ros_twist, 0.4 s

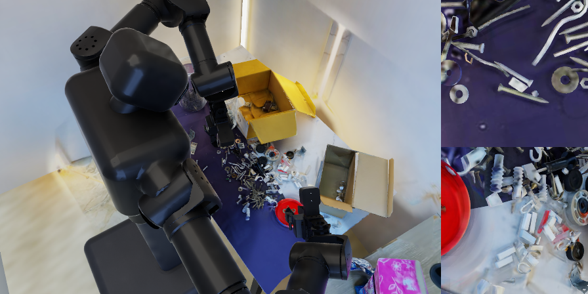R 354 -280 50, 24 62 -74, 93 -36 0, 26. L 293 95 13, 1 0 -100, -96 28 -1, 16. Camera -70 -553 1097, 27 48 -83, 86 -51 -1

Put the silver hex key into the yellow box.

right_twist: {linear: {x: 0.000, y: 0.000, z: 0.000}, angular: {x: 0.00, y: 0.00, z: 0.00}}
right_gripper: {position: 0.026}
left_twist: {linear: {x: -0.016, y: -0.013, z: 0.039}, angular: {x: 0.00, y: 0.00, z: 0.00}}
left_gripper: {position: 0.008}
